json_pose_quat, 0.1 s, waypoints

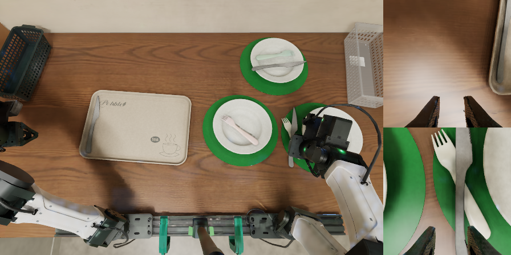R 251 -316 77, 41 -7 -91, -20 -98 -2, 28. L 267 526 122, 27 -24 -93, 0 -97 25, 23. Camera 63 34 785, 33 -1 -95, 0 -100 1
{"right": {"position": [0.251, -0.316, 0.077], "rotation": [0.013, 0.972, -0.099, 0.215], "gripper": 0.028}, "left": {"position": [0.267, 0.526, 0.122], "rotation": [0.124, 0.983, 0.018, 0.135], "gripper": 0.023}}

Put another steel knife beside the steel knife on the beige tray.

{"right": {"position": [0.250, -0.318, 0.080], "rotation": [0.019, 0.971, -0.099, 0.218], "gripper": 0.029}, "left": {"position": [0.268, 0.526, 0.122], "rotation": [0.125, 0.983, 0.020, 0.137], "gripper": 0.022}}
